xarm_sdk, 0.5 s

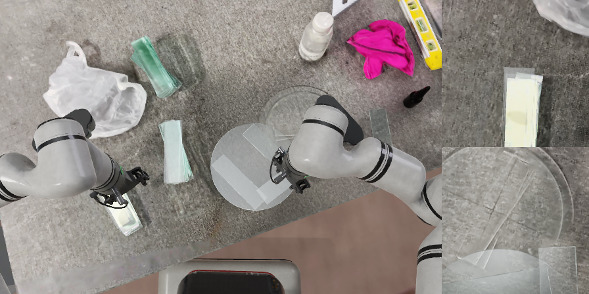R 291 -121 45, 0 -1 -100, -79 -61 1, 38. L 258 200 92, 0 0 -100, 58 -81 0, 52. Camera 157 -1 880, 23 2 -97, 1 -100 -2
right.set_servo_cartesian([291.3, -121.3, 45.4, 179.6, -0.1, -52.5])
right.set_gripper_position(517)
left.set_servo_cartesian([257.9, 199.5, 91.5, 179.9, 0.1, 35.4])
left.set_gripper_position(707)

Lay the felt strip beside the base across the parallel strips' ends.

right.set_servo_cartesian([293.6, -105.1, 44.9, 179.7, -0.2, -48.5])
right.set_gripper_position(374)
left.set_servo_cartesian([251.2, 244.2, 83.4, 180.3, 0.0, 34.2])
left.set_gripper_position(711)
